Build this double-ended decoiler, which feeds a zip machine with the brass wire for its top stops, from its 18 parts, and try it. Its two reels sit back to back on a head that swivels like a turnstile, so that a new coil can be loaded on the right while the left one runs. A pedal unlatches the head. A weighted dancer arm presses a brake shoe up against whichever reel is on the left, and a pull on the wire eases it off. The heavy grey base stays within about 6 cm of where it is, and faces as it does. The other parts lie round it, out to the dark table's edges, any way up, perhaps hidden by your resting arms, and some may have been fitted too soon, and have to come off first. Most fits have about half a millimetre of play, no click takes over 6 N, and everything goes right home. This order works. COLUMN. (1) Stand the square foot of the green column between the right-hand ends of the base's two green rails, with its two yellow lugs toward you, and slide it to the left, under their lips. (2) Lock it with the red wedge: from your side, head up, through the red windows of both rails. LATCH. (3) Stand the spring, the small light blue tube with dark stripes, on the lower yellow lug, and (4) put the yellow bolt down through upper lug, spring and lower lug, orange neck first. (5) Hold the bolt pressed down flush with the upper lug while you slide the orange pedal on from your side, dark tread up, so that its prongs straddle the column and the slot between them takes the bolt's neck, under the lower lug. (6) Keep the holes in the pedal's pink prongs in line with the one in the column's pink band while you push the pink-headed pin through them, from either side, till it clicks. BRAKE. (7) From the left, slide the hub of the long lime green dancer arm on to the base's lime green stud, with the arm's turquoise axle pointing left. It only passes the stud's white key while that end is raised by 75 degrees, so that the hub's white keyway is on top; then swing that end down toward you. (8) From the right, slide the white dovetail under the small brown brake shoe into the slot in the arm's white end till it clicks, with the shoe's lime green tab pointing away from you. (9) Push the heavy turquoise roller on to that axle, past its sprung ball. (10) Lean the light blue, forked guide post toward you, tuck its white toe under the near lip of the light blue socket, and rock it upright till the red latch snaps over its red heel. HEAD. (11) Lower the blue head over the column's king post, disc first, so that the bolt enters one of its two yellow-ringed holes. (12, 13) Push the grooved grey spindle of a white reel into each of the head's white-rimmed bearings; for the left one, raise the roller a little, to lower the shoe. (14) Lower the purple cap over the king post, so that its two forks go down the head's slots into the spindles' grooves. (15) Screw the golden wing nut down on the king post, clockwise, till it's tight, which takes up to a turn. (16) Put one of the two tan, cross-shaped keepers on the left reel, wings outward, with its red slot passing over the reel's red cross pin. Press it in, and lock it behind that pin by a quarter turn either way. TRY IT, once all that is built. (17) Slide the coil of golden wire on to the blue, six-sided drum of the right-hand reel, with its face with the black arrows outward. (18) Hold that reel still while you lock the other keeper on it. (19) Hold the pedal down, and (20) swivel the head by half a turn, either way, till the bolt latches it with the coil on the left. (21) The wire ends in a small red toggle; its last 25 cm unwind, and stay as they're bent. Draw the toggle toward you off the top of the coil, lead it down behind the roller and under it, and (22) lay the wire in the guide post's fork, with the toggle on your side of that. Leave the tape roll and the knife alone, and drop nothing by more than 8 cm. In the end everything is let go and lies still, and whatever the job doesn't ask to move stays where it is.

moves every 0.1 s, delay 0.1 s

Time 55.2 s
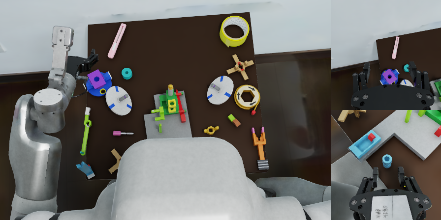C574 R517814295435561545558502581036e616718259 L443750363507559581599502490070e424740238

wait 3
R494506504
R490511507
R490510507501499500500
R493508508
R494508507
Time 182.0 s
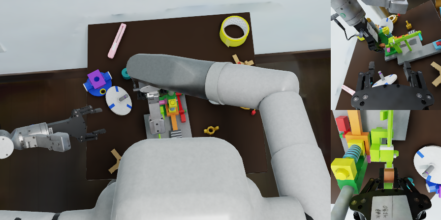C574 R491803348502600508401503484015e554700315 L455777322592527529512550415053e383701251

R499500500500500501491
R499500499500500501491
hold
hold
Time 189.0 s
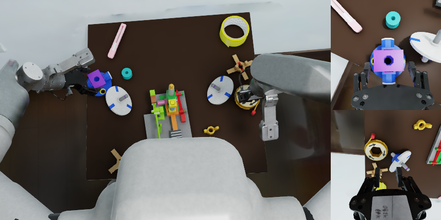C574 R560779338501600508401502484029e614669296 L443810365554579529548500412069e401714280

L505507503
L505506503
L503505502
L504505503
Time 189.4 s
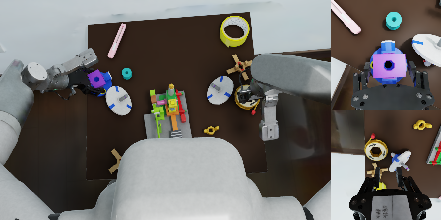C574 R560779338501600508401502484029e614669296 L445813366554579529548500412069e404715281

L503506503
L503504502
L501502501500499500473
L500500501500500500473
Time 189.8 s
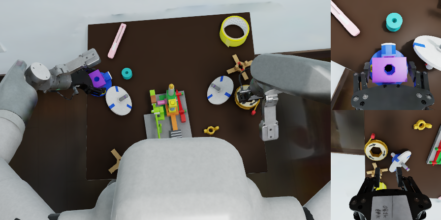C574 R560779338501600508401502484029e614669296 L446814367554579529548500412064e406716282

L500500500500500500483
L500500500500500500487
L500500500500500500487
L500500500500500500487
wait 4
L500496500
L500492500
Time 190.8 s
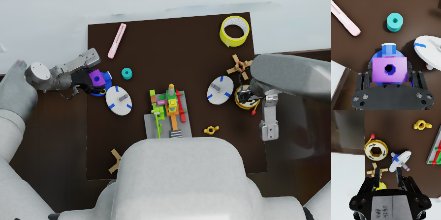C574 R560779338501600508401502484029e614669296 L446814367554579529548500412056e405716282

L499487501
L499484502
L499482503
L499482502
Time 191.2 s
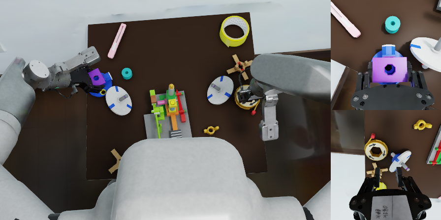C574 R560779338501600508401502484029e614669296 L446810366554579529547499412056e402714281

L499489502
L500495503
L500498502
L500498502
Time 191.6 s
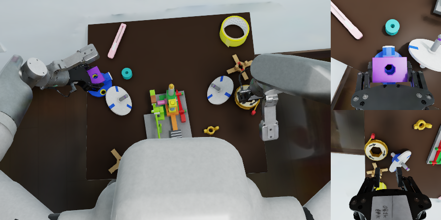C574 R560779338501600508401502484029e614669296 L446807366554579529547500412056e400713280

L500498502
L500498502
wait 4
L501481488500502500490
L503461477500504500490
L503467470500505500490
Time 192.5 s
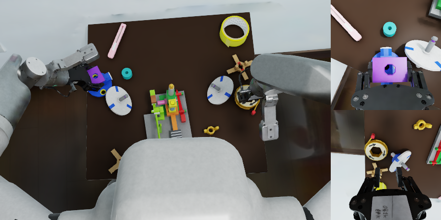C574 R560779338501600508401502484029e614669296 L447801364555579528546500411056e397710277

L505481466500505500490
L506489462499505500490
L503494476
L503503477500502500490
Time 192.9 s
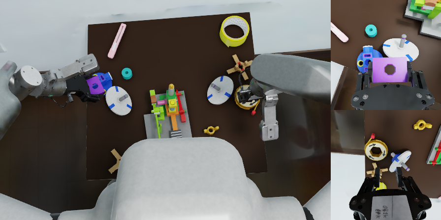C574 R560779338501600508401502484029e614669296 L449792352556579525541500409056e388704268

L505510469500503500490
L506513461499504500490
L504510474499503500490
L503516478499503500490
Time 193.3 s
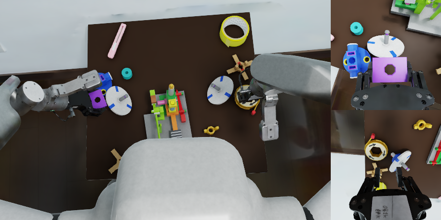C574 R560779338501600508401502484029e614669296 L451795340557579523537500407056e386702263

L503524477499504500490
L504529472498504500490
L503521482
L502519487499502499490
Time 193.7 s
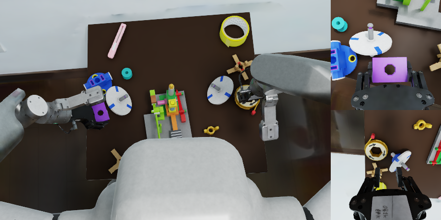C574 R560779338501600508401502484029e614669296 L452803333558579520533500406056e386704262

L501519491
L501520491499502500490
L502516493
L501513493
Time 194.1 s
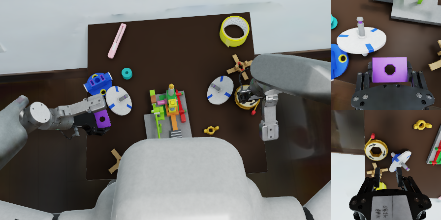C574 R560779338501600508401502484029e614669296 L453809331559578519531500405056e388707262

L501511494
L501511494499502500490
L501510495
L501510495e504508497
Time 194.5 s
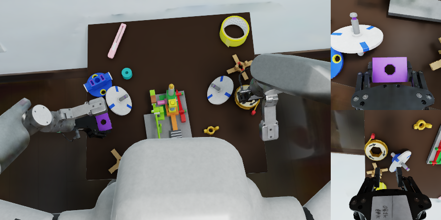C574 R560779338501600508401502484029e614669296 L453812330560578518530500404056e389709262

L501509495e504508497
L501506496
L500503497
L501501498
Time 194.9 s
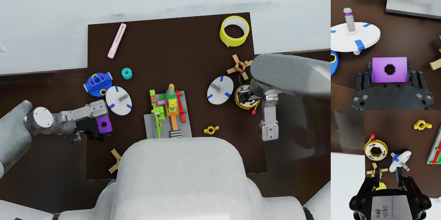C574 R560779338501600508401502484029e614669296 L453815329560578518529499404056e390711262

L501501499
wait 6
L500503499
L500506499
L500506499
L500506499
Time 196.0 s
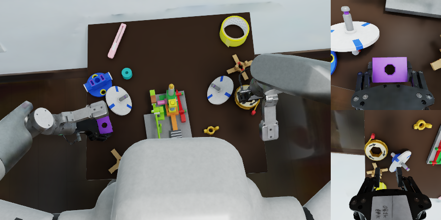C574 R560779338501600508401502484029e614669296 L453816329560578518529499404056e391712262

L500507499500501499490
L500507499
L500507499
L500506498
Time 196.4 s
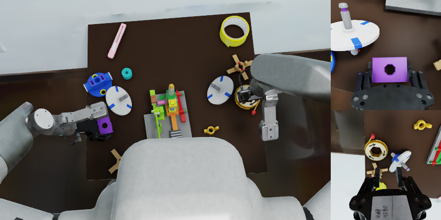C574 R560779338501600508401502484029e614669296 L453819329561577518528499404056e392713263

L500506498
L500506498
L501503499
L500502499
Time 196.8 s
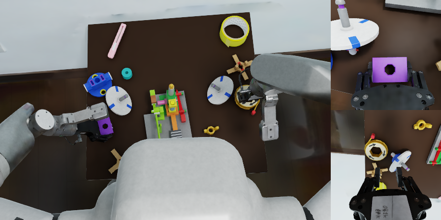C574 R560779338501600508401502484029e614669296 L453820329561577517528499404056e393714263

L500500500
hold
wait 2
L500500500500500500514
L500500500500500500513
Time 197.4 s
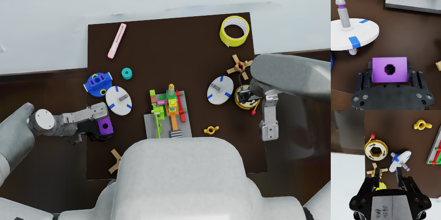C574 R560779338501600508401502484029e614669296 L453820329561577517528499404057e393714263

L500500500500500500510
hold
hold
hold
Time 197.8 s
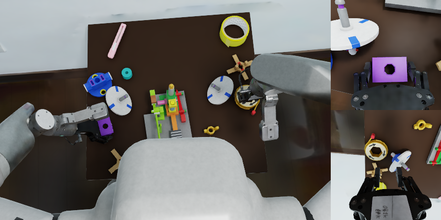C574 R560779338501600508401502484029e614669296 L453820329561577517528499404067e392713263

hold
L493492498
L487483496
L480477507500498502500
L479475519500497503500
L486481531500496503474
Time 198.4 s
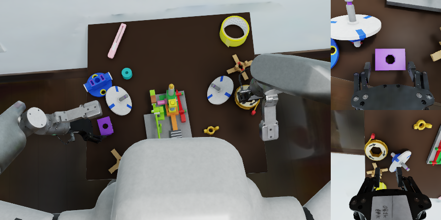C574 R560779338501600508401502484029e614669296 L448814329559579517530499405067e389710262

L492489537500494504474
L498493536500495504484
L498493536500495503500
L497493537500495503500
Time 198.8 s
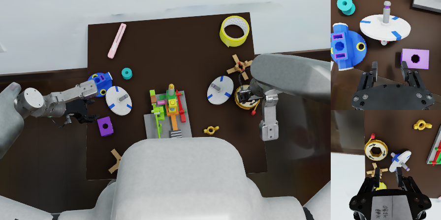C574 R560779338501600508401502484029e614669296 L444810342553582520537499407043e391709267

L497494534500495503500
L499495522500497502500
L499496517500498502500
L497497517500497502500
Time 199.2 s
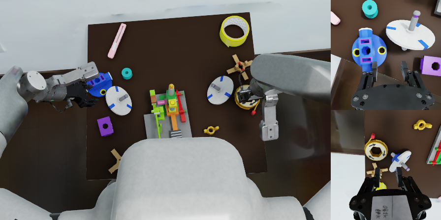C574 R560779338501600508401502484029e614669296 L443808353549584522542500409043e394710273

L499497517500497502500
L499497514
L500497511500499501500
L498498509
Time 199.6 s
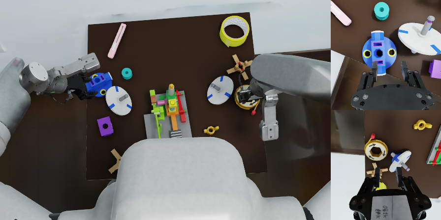C574 R560779338501600508401502484029e614669296 L442807359546585524545501410043e396711276

L499499508500499501500
L499499508
L499499508500498501500
L499499507
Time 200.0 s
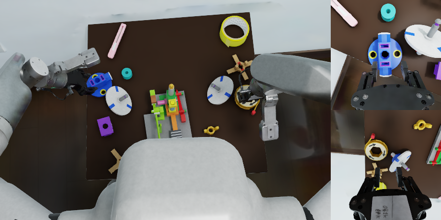C574 R560779338501600508401502484029e614669296 L441807362545586524546501411043e397711278

L500499504
L499499502
hold
hold
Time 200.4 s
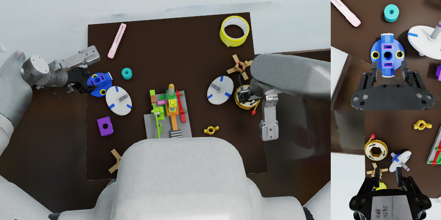C574 R560779338501600508401502484029e614669296 L441806363544586524547501412043e398711279

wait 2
L504508503
L507514505
L509513503
L506512502
L505511502
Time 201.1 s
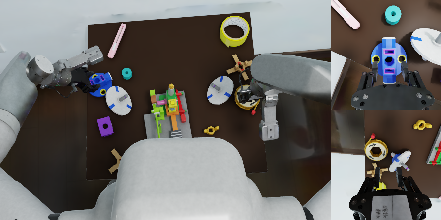C574 R560779338501600508401502484029e614669296 L443810365544586525547501412043e402713281

L504509501499500500500
L504508501
L503507501
L504507501
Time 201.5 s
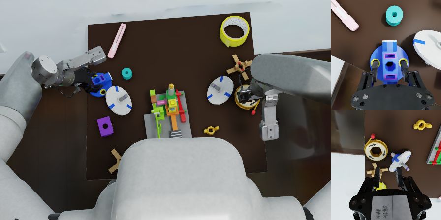C574 R560779338501600508401502484029e614669296 L445814366544586524547500412043e405715283

L503507501
L503505501
L501503500500500500469
L500501500500500500469
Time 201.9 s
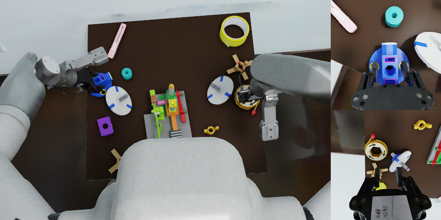C574 R560779338501600508401502484029e614669296 L446816366544586524547500412032e407716284

L500501500500500500480
L500501500500500500487
L500501499500500500487
L500501499500500500487
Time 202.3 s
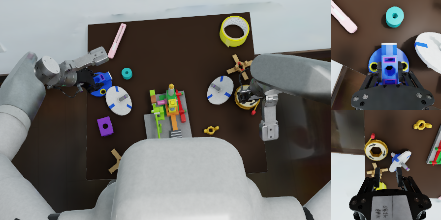C574 R560779338501600508401502484029e614669296 L446816367545586524547500412026e406715283

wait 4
L495483495499501501490
L490466490499502501490
L485452488501504500490
L483447485501505500490
L485445482501505500490
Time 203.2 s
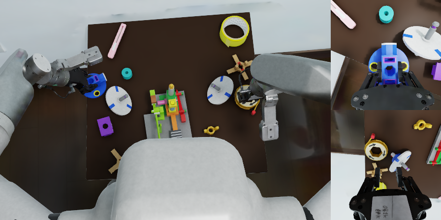C574 R560779338501600508401502484029e614669296 L442803361544587521543499410026e397709278

L489444481501505500490
L497445478501505500490
L503445478502505500490
L515448477501505499490
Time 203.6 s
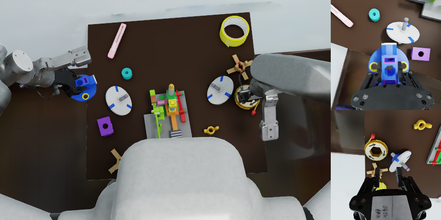C574 R560779338501600508401502484029e614669296 L440779350546587517536500407026e385697268

L523452477501505500490
L530464482501505500490
L531474488501504499490
L531479490501504499490
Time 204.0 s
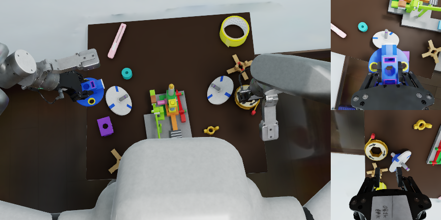C574 R560779338501600508401502484029e614669296 L449767342546587515532499405026e382692264

L521485495501503500490e502506502
L524489498501503499490e505510506
L532491496501503499490
L538490495501504499490
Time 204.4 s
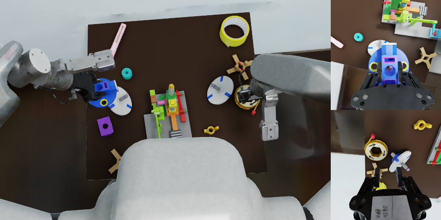C574 R560779338501600508401502484029e614669296 L460762340547587513528500404026e384694267

L525492498
L526495500501502500490
L532497501500503500490
L541495500500505499490
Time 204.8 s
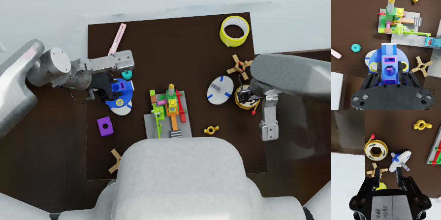C574 R560779338501600508401502484029e614669296 L470760339547587512525500403026e387697272

L525496501
L525498504501502499490
L530500506501502500490
L538500505500504499490
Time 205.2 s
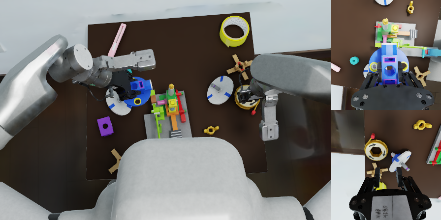C574 R560779338501600508401502484029e614669296 L482760340548587511521500402026e393701279

L525499505
L522500506500502500490
L524501508500502500490
L527500507
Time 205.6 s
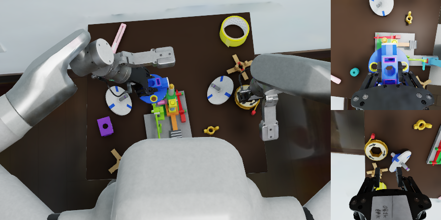C574 R560779338501600508401502484029e614669296 L495761343549587508517500401026e401705287

L520500507501502500490
L516500506
L510499504
L507502503
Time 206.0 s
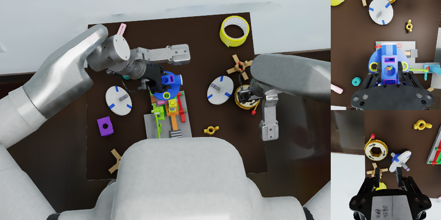C574 R560779338501600508401502484029e614669296 L501762345549587508515500401026e406706292

L506504504
L506504503500501500490e504496506
L506504503e504496506
L505503504
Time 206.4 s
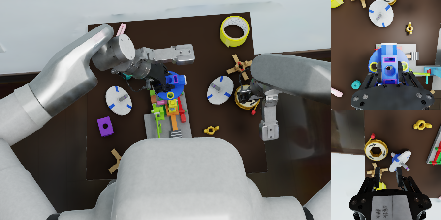C574 R560779338501600508401502484029e614669296 L503764346549587508515500401026e408706294

L506503503
L505502503
L503501501
hold
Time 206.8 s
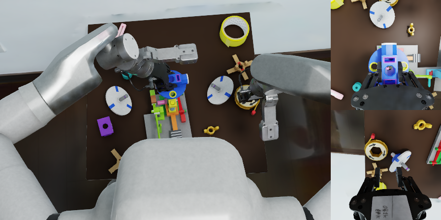C574 R560779338501600508401502484029e614669296 L505765347549587508515500401026e409706295

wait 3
L500501501500501499490
L499504501
L498507500
L498508500
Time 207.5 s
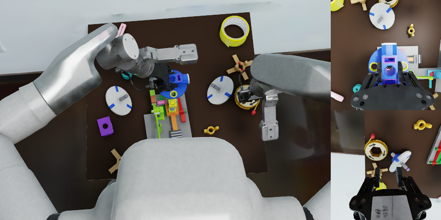C574 R560779338501600508401502484029e614669296 L505766347550586507514501401026e410707295

L499508501
L499508500
L500506500
L500506500
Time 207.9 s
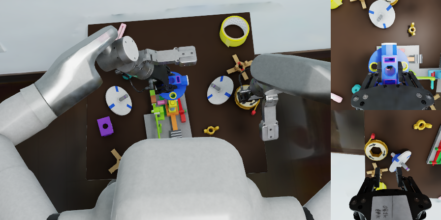C574 R560779338501600508401502484029e614669296 L505769347550586507514500401026e410708294

L500505500
L500504500
L500505500
L500507500
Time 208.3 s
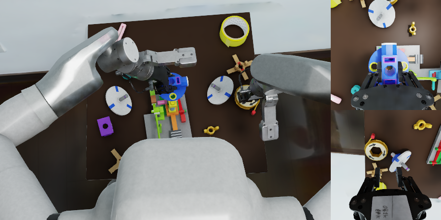C574 R560779338501600508401502484029e614669296 L505770347550586507514500401026e410708294

L499506500
L499505500
L500506500e500498502
L500507500
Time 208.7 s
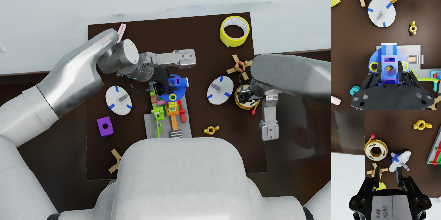C574 R560779338501600508401502484029e614669296 L505773347550586507514500401026e410709293

L499506501
L499506501
L500506500
L500507500
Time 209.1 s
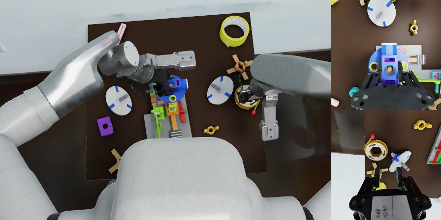C574 R560779338501600508401502484029e614669296 L505775347550586507514500401026e410709294

L500508500
L499507500
L500507500
L500507500
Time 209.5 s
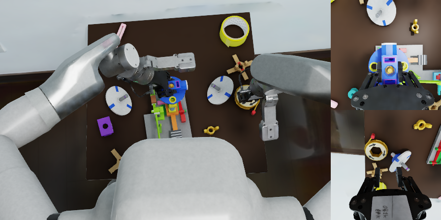C574 R560779338501600508401502484029e614669296 L505778347550586507514500401026e411710293

L500506500
L500506500
L500508500
L499506500
